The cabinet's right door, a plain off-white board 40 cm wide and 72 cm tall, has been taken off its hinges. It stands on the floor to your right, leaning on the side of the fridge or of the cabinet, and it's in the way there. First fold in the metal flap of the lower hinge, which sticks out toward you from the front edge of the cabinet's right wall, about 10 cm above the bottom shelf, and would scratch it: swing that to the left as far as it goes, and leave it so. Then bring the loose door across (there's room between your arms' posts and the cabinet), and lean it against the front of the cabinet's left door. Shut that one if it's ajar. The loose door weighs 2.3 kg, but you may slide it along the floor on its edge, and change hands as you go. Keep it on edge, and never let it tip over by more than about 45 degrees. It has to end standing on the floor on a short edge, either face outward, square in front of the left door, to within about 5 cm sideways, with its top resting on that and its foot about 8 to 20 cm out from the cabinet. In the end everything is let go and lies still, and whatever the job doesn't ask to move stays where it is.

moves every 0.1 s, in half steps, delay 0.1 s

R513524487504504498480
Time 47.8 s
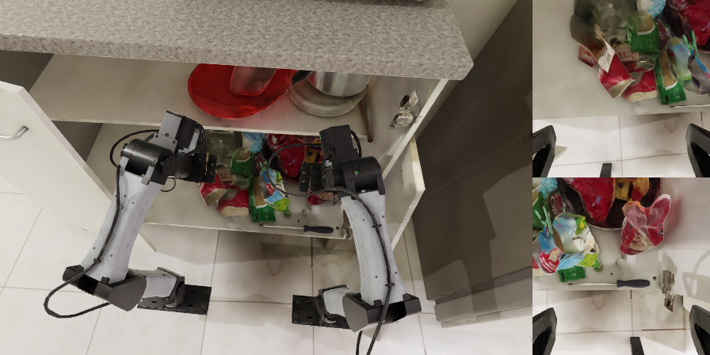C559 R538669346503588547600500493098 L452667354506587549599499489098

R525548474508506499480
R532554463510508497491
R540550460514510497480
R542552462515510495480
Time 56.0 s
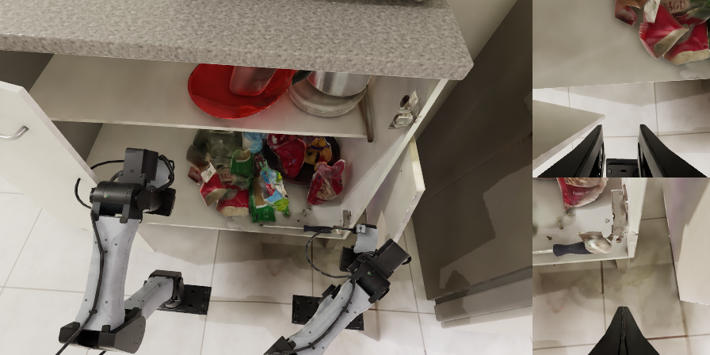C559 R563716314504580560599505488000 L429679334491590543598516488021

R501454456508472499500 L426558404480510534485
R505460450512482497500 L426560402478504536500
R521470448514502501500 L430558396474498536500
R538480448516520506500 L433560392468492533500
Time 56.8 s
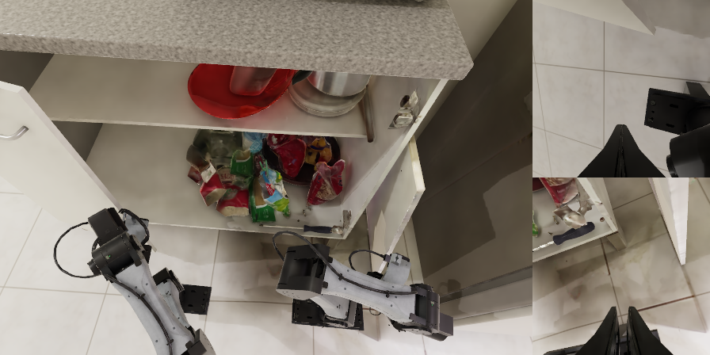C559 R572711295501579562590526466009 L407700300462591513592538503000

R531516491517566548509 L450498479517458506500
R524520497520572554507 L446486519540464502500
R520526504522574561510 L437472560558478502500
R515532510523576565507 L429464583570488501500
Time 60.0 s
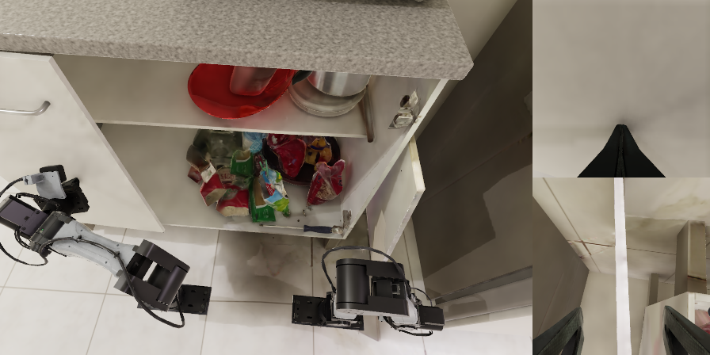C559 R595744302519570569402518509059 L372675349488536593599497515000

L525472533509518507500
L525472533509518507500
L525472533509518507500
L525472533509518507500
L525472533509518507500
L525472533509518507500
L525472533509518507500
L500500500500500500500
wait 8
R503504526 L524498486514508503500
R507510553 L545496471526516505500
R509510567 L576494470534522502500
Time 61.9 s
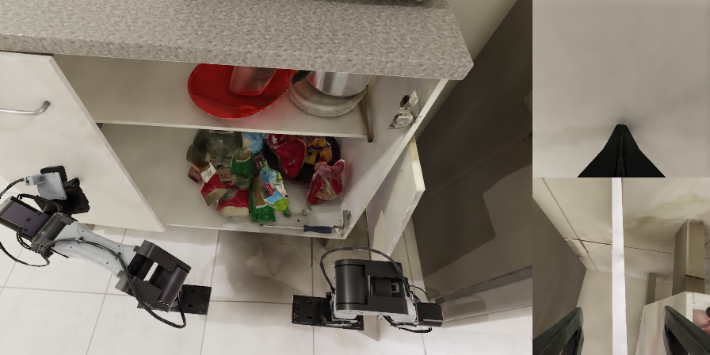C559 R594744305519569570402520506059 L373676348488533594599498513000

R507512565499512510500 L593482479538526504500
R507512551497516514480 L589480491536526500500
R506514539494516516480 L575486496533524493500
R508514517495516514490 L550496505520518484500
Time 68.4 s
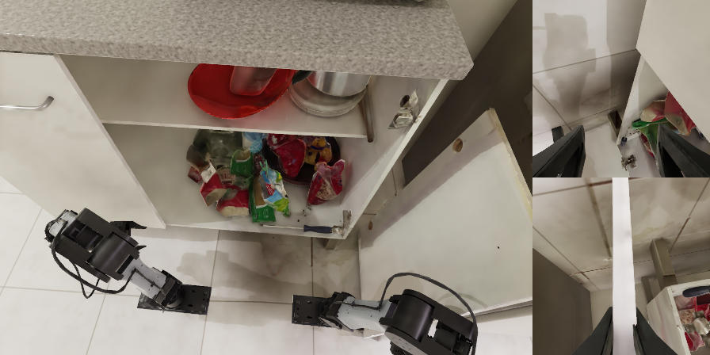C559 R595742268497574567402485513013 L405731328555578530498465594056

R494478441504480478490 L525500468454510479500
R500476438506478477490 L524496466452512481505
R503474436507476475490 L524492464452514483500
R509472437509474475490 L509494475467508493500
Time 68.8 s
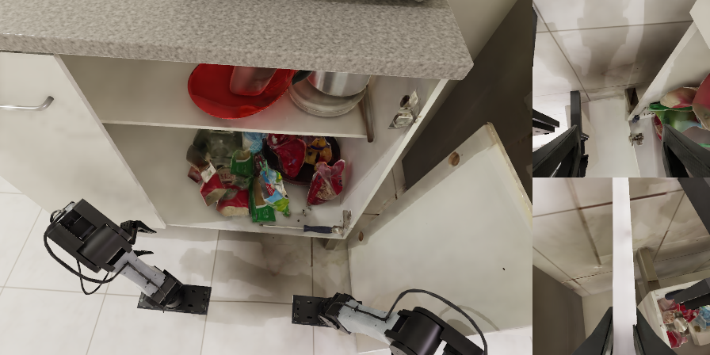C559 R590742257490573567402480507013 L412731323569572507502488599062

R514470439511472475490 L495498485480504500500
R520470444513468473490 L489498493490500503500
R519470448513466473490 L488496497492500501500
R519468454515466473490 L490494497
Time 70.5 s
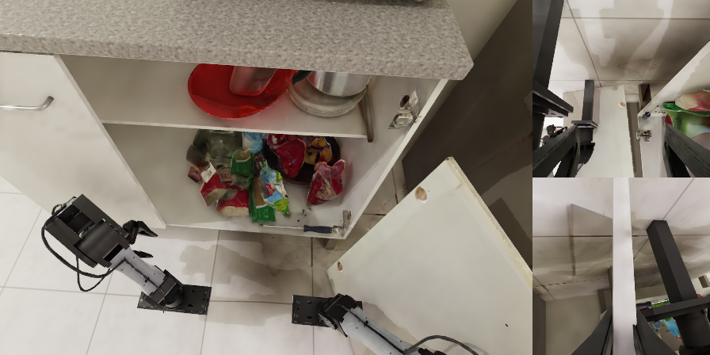C559 R592744233473572564404482479013 L413731321570571496505500600062

R536482504506508477490
R532484505506512483490
R525484507503514490490
R517486508502516498490
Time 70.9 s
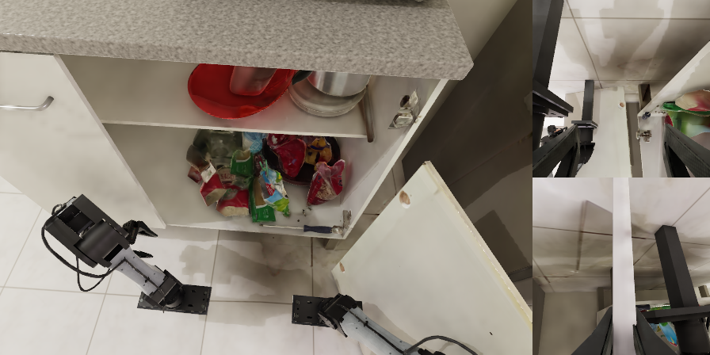C559 R594744233479573565403494475013 L413731321570571496505500600062

R509488507502514504490
R501488506499512508490
R495490506499508510490
R491492507501504510490
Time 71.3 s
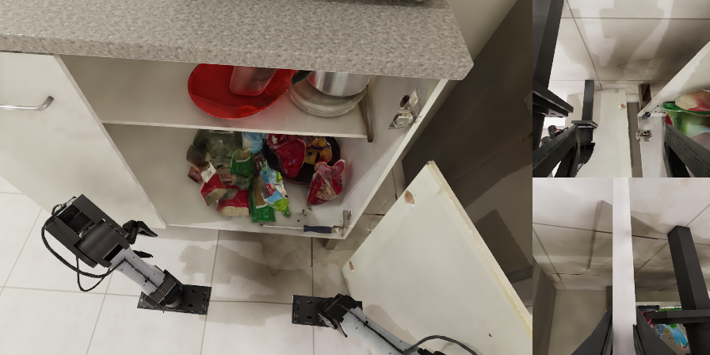C559 R597743233485573566402497480013 L413731321570571496505500600062

R491494507501500506490
R491496507
R491498507
R491498505502494500490
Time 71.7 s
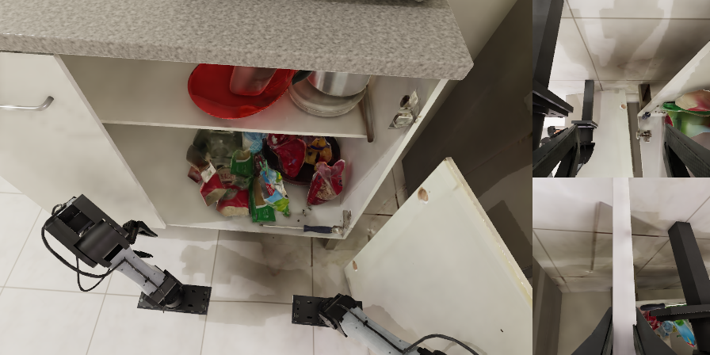C559 R597742233485574566401493484013 L413731321570571496505500600062

R491498505502494500490
R491498505502494500490
R493500505502494500490
R493500505
R493502505
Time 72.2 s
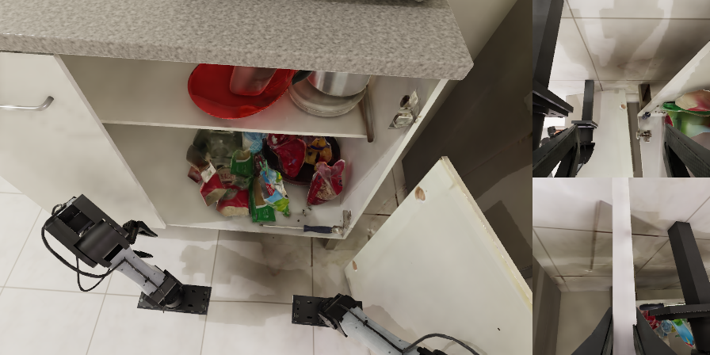C559 R597742233485574566402495483013 L413731321570571496505500600062

R491504505
R491504505
R492504503
R494506501
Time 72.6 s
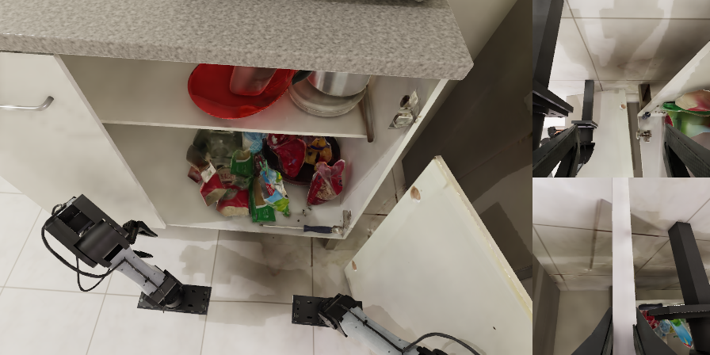C559 R597741233485574566402496482013 L413731321570571496505500600062

R494506501
R494506501
R469504493501484512490
R446502482500468522490
R436502475499456526490
R433504467499444528490
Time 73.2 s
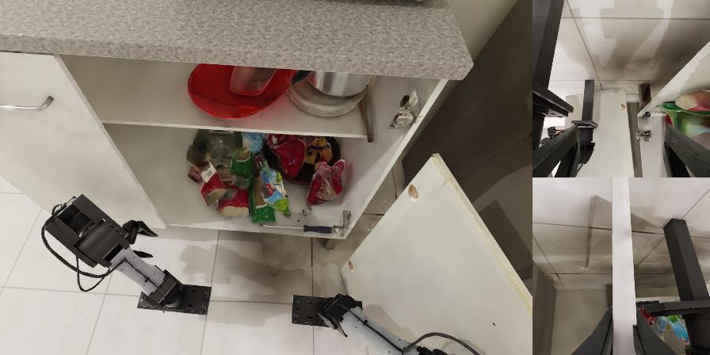C559 R595740233480572566402492479013 L413731321570571496505500600062

R453512469500446520490
R472514477501450514490
R487510487499448510490
R491510487499444510490
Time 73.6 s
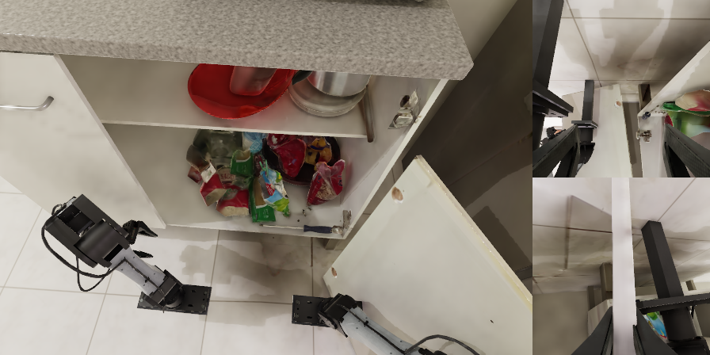C559 R592740232469571563406487469013 L413731321570571496505500600062

R495510491497442510490
R497512494497442510490
R496514496497442512490
R496516498495442512490
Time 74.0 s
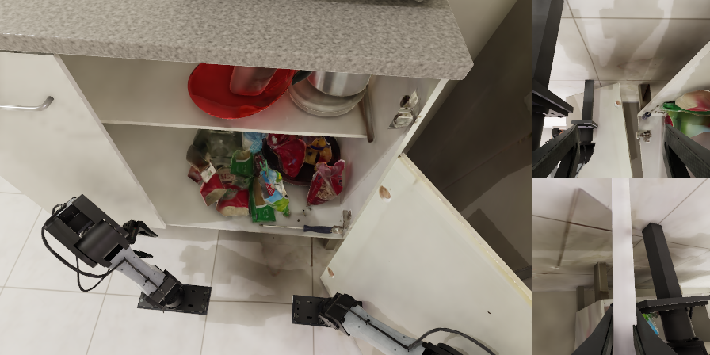C559 R597740236464572559410489458013 L413731321570571496505500600062

R496516502495442514490
R496516504495444514490
R495518506495444514490
R493518507494444516490
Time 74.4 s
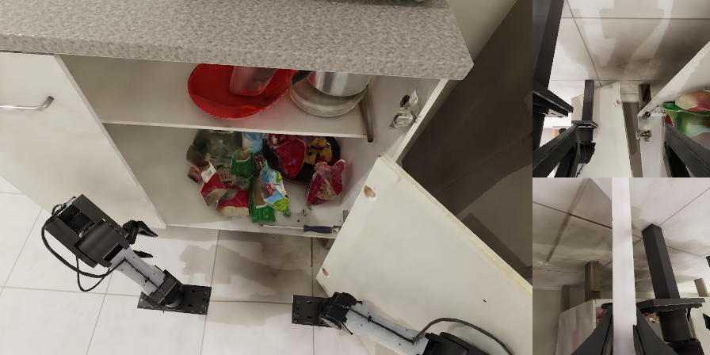C559 R602739242457572554416490446013 L413731321570571496505500600062

R493518513496446516490
R492518517496446516490
R487520525496448516490
R482520534498450518490
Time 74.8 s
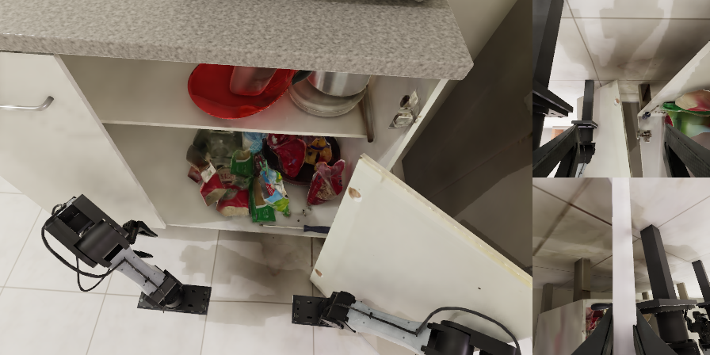C559 R606740249449572547425491434013 L413731321570571496505500600062

R475522544498454516490
R471520551499456512490
R458516554499462508490
R452508555500466502490
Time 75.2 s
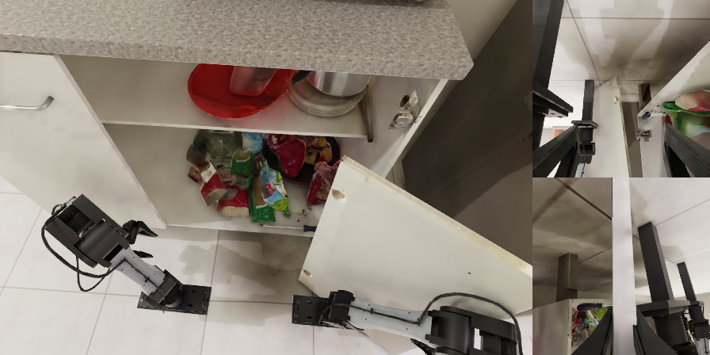C559 R605743260440570539437489423013 L413731321570571496505500600062

R443498548500472500490
R443496546502478498490
R437498546502480500490
R435502550500480502490
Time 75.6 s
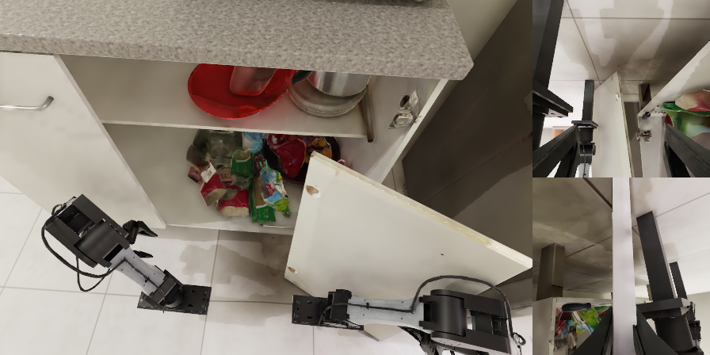C559 R596742270437570533445490417013 L413731321570571496505500600062

R434504557500476502490
R437504564500474504490
R443504566500474502490
R445504569502476502490
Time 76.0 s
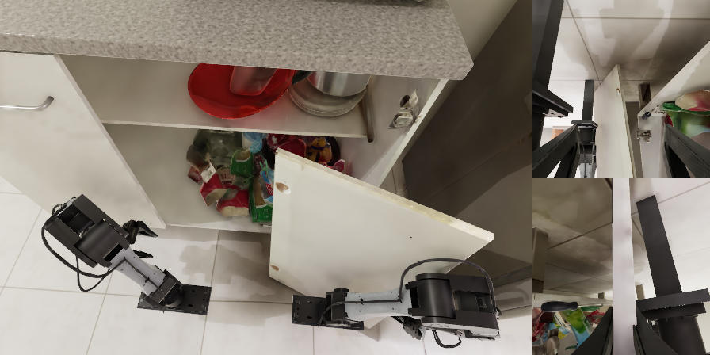C559 R586742280433570525455489411013 L413731321570571496505500600062

R443506566502480502490
R443506566504480502490
R439508564504484502490
R437508562506484503490
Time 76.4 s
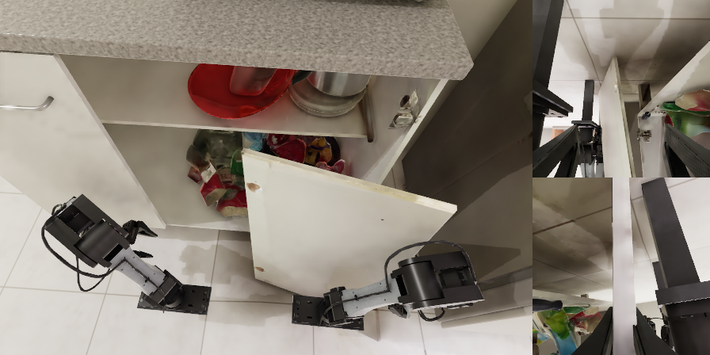C559 R576741290431571515468488406013 L413731321570571496505500600062

R434508557506488503490
R432508553506490503490
R429508549506492503490
R429508547508494501490
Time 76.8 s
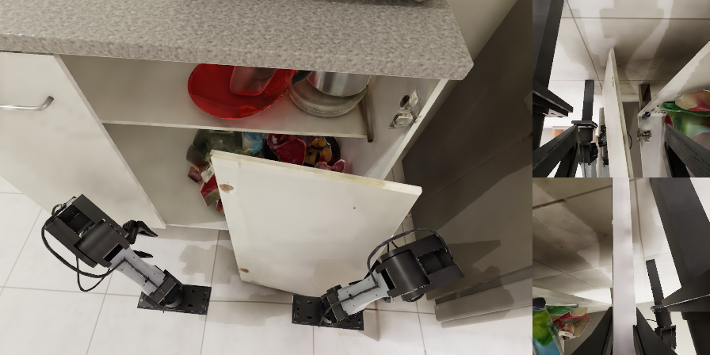C559 R564741298430571508477487403013 L413731321570571496505500600062

R429508543508496501490
R432508539508498501490
R438508536508500501490
R442508534510500501490
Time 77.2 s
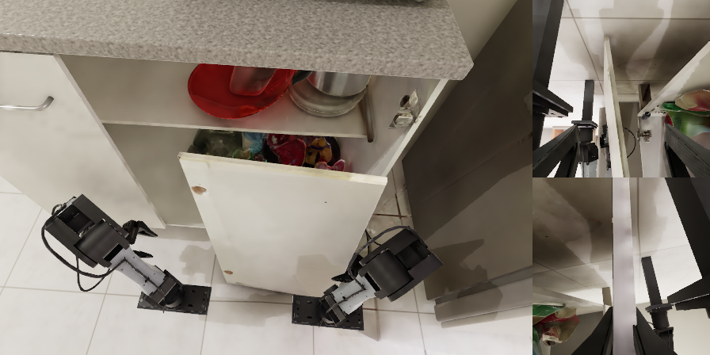C559 R551741301430571503483487402013 L413731321570571496505500600062

R448510535510502499490
R452510535510502499490
R458510536510502499490
R464510536512504497490
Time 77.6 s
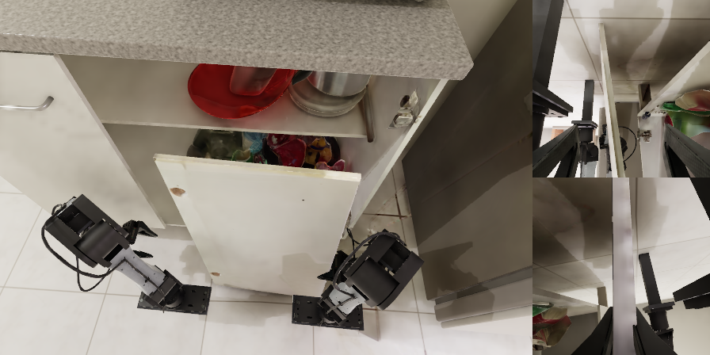C559 R540741302430571501485486402013 L413731321570571496505500600063

R470510537512504497490
R472510537512504497490
R478510540514502497490
R478508542515502495490
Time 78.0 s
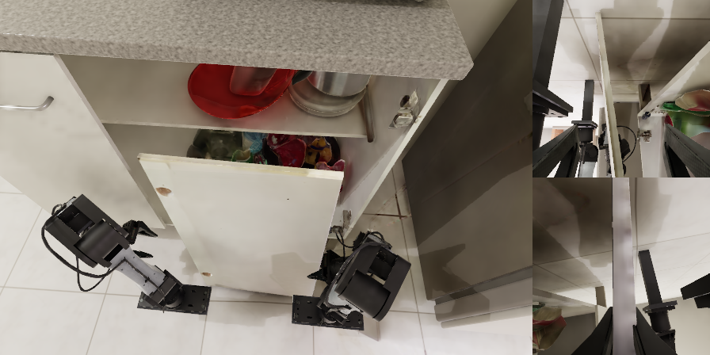C559 R533741303430571500485486402013 L413731321570571496505500600063

R480508542517502496490
R481508544517502496490
R484508543517502496490
R485506545515500495490
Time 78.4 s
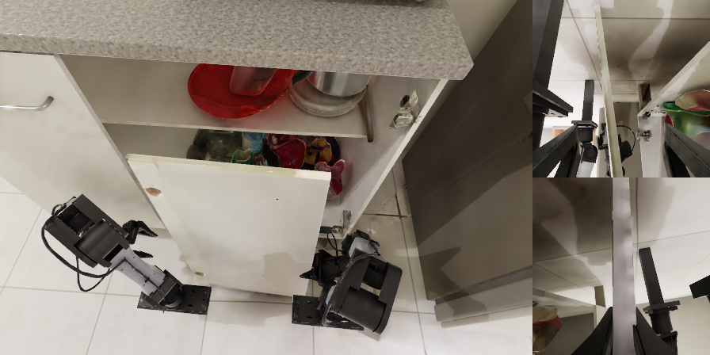C559 R527741303430571501486487402013 L413731321570571496505500600063

R485506547515500495490
R485506549515500495490
R483504550517500496490
R482504554517498496490
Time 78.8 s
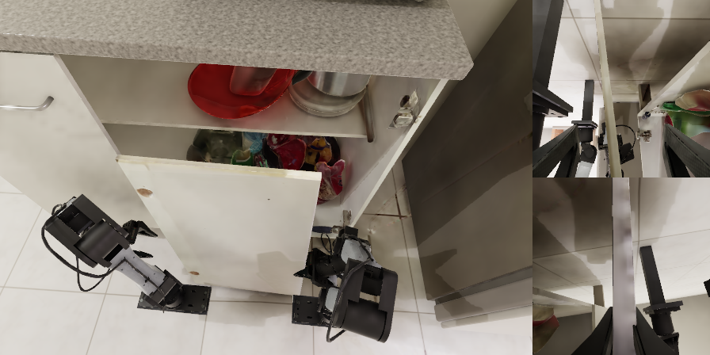C559 R523742304430571501487488402013 L413731321570571496505500600063

R482502560517498496490
R481502566517496496490
R477502568518496498490
R474500572520496500490
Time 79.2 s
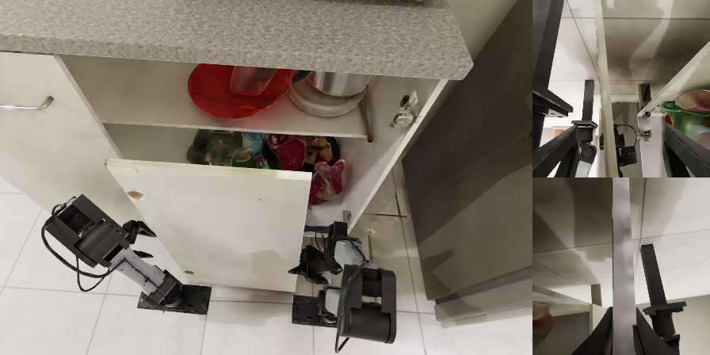C559 R518742307430571500490490401013 L413731321570571496505500600063

R475506568518494500490
R477510564516494502490
R488520557514496499490
R497526552515498495490
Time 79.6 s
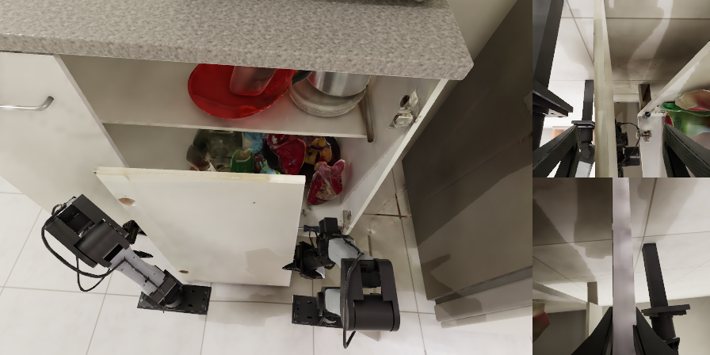C559 R514744310429570499494493400013 L413731321570571496505500600063

R499516548512498497490
R499506544512498497490
R502502542514498497490
R501502544514498497490
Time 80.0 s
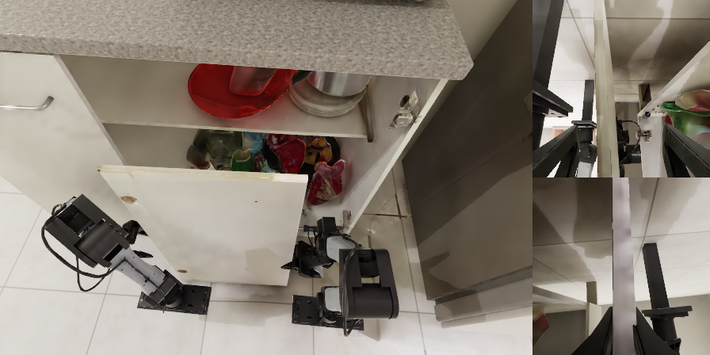C559 R513745311428569498495492400013 L413731321570571496505500600063

R501502544514498497490
R501502544514498497490
R501502546516498498490
R501502546516498498490
R502502540514498497490
R502502536514498497490
R502502534516498498490
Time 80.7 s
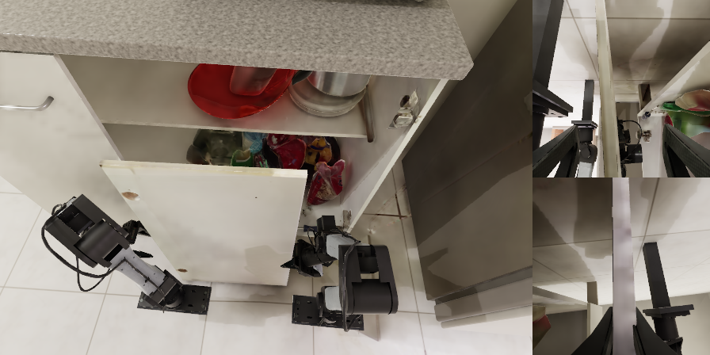C559 R513745312428569497494490401013 L413731321570571496505500600063

R503500532516498498490
R503500530517498496490
R503500528517496496490
R503500528517496496490
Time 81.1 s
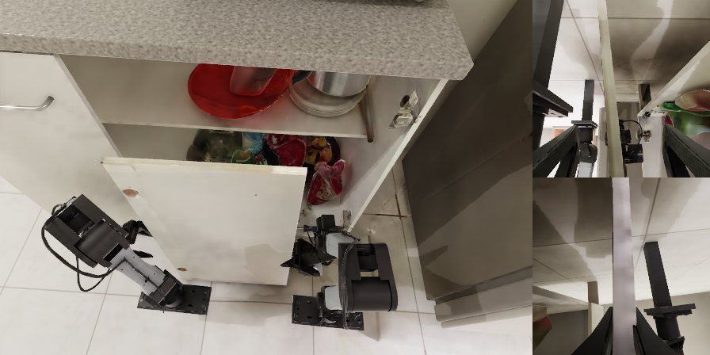C559 R513745313428569498494490401013 L413731321571571496505500600063

R505502525515498495490
R506502521515498495490
R506502517510498497490
R505502509506498497490
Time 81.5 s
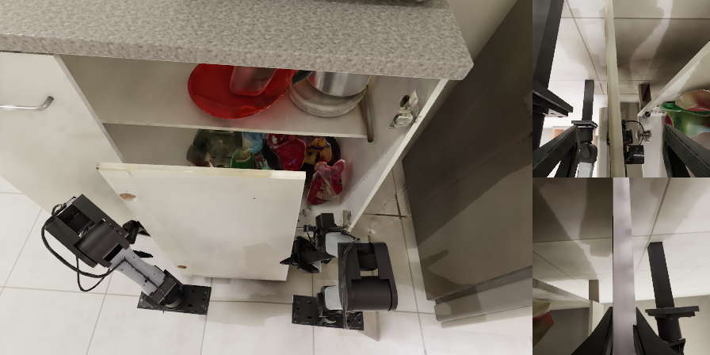C559 R513745315428569500495495400013 L413731321571571496505500600063

R506502505
R506502501
R506502499494504497490
R504502498492506497490
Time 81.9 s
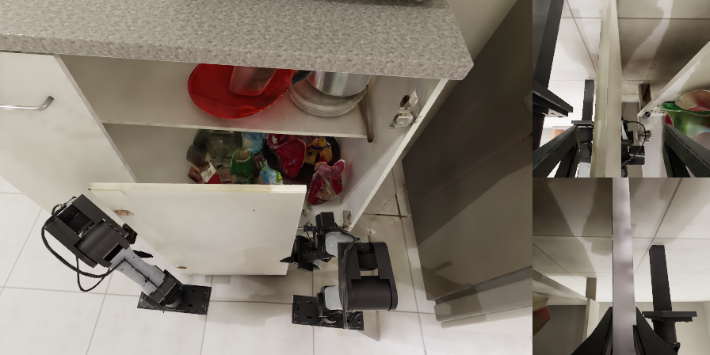C559 R513745316428569501499501400013 L413731321571571496505500600063

R504502498492506497490
R504502498492506497490
R504502498494506497490
R504502498494506497490
R504502498496504498490
R504502498
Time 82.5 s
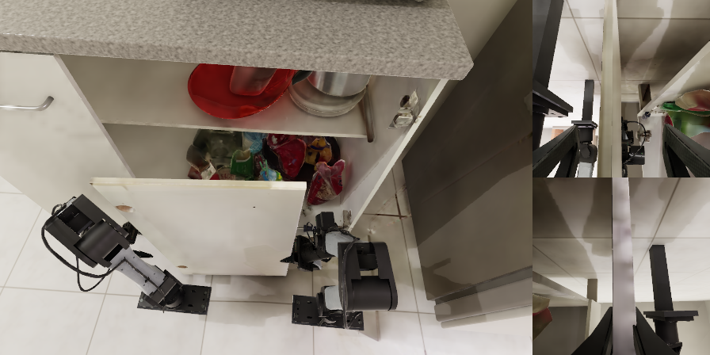C559 R513745316428569501498499400013 L413731321571571496505500600063

hold
hold
hold
hold
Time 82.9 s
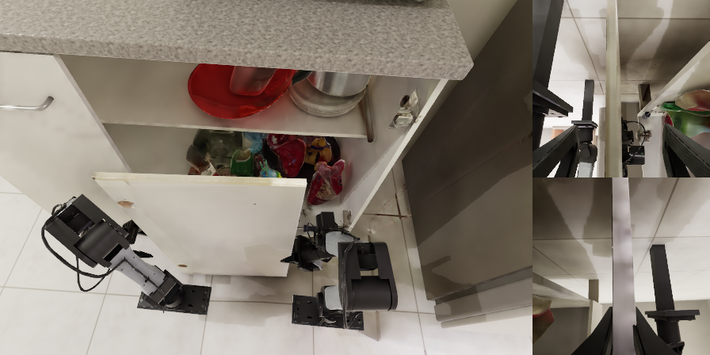C559 R513745316428570501497498400013 L413731321571571496505500600063

hold
L523500496500500500494
L545500493502498500494
L566500487502498500489
L572498487502496502492
L559498494
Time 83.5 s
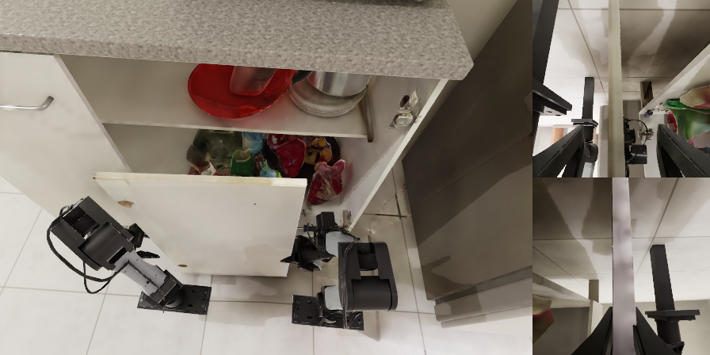C559 R513745316428570501497498400013 L419731319571570496505500600052

L549498497
L530500499500496502460
L518500498500496502460
L510502499500496502470
